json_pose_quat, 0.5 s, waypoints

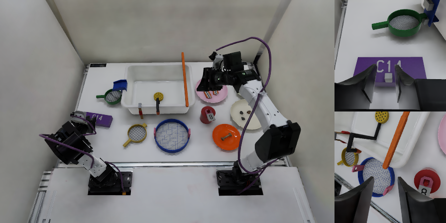R 358 -133 255, 51 55 -66, 37 -83 -41, 39. L 300 431 87, 98 -16 -10, -17 -99 -2, 29. Camera -201 36 959, 52 0 -85, -1 -100 0
{"right": {"position": [0.358, -0.133, 0.255], "rotation": [0.267, -0.904, -0.115, -0.313], "gripper": 0.039}, "left": {"position": [0.300, 0.431, 0.087], "rotation": [0.048, 0.740, -0.070, 0.667], "gripper": 0.029}}

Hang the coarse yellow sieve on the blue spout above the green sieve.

{"left": {"position": [0.316, 0.412, 0.098], "rotation": [0.047, 0.808, 0.121, 0.574]}}
